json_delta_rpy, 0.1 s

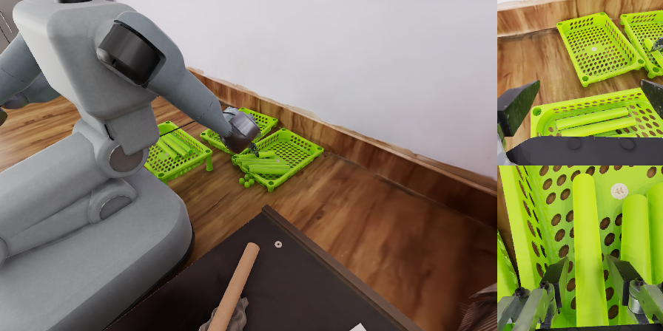R 556 -99 62, 43 -15 -89, -33 -94 0, 42. L 304 325 381, 79 -23 -57, -28 -96 -1, 101. Camera -249 -723 866, 58 49 -66, 64 -77 0

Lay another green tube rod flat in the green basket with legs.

{"right": {"position": {"x": -0.1, "y": 0.5, "z": -3.8}}}
